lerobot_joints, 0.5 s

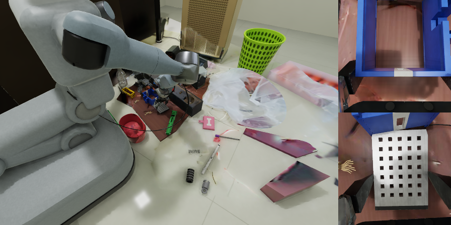R joints -1 79 -90 67 51 -32 -15, 401 44 22, 3 24 -97, 100 -5 2, 82. L joints -5 -54 115 -60 -58 -23 23, 400 209 18, 3 -54 -84, -100 -6 1, 88. Camera -97 -660 893, 43 53 -74, 77 -63 0
{"right_j1.pos": -0.7, "right_j2.pos": 78.6, "right_j3.pos": -89.6, "right_j4.pos": 66.8, "right_j5.pos": 51.0, "right_j6.pos": -32.1, "right_j7.pos": -14.9, "right_grip.pos": 81, "left_j1.pos": -4.5, "left_j2.pos": -53.6, "left_j3.pos": 114.5, "left_j4.pos": -59.5, "left_j5.pos": -57.6, "left_j6.pos": -22.9, "left_j7.pos": 23.5, "left_grip.pos": 87}

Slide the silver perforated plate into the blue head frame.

{"right_j1.pos": 1.6, "right_j2.pos": 82.3, "right_j3.pos": -93.9, "right_j4.pos": 62.3, "right_j5.pos": 48.2, "right_j6.pos": -26.8, "right_j7.pos": -21.7, "right_grip.pos": 55, "left_j1.pos": -4.5, "left_j2.pos": -53.6, "left_j3.pos": 114.5, "left_j4.pos": -59.5, "left_j5.pos": -57.6, "left_j6.pos": -22.9, "left_j7.pos": 23.5, "left_grip.pos": 47}
